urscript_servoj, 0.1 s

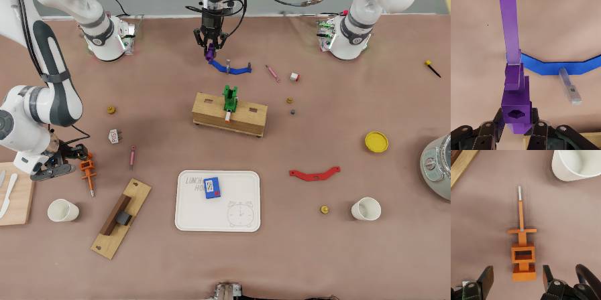R joints 23 18 -24 -121 10 135 -23, 561 -532 108, -6 -2 -100, 31 -95 0, 59. L joints -68 24 -23 -119 57 132 63, 102 -67 97, 48 -10 -87, 23 97 2, 32. Camera 852 20 1050, -33 -2 -94, -1 100 -2
servoj([0.3975, 0.3147, -0.4167, -2.1194, 0.1674, 2.3580, -0.4095]) # right
rq_move(75) # right
servoj([-1.1789, 0.4230, -0.4065, -2.0706, 0.9933, 2.3103, 1.1007]) # left
rq_move(158) # left

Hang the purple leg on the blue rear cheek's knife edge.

rq_move(74) # right
servoj([-1.1837, 0.4272, -0.4018, -2.0688, 1.0219, 2.3354, 1.0812]) # left
rq_move(255) # left
